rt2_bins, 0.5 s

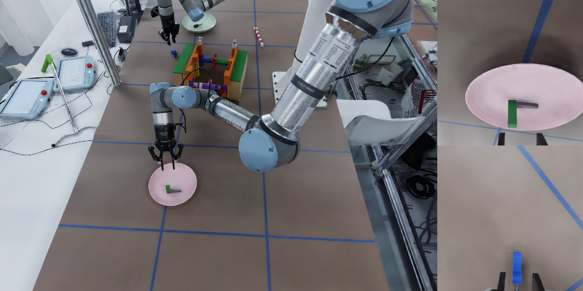R 712 -278 95, 1 0 -100, -66 -75 0, 34. L 604 567 100, -9 68 -72, -98 -19 -7, 40. Camera 377 1112 1026, 3 -58 -82, -100 -4 0

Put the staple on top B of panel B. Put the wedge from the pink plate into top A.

0 128 128 128 128 128 128 155 129 132 126 130 130 126 138
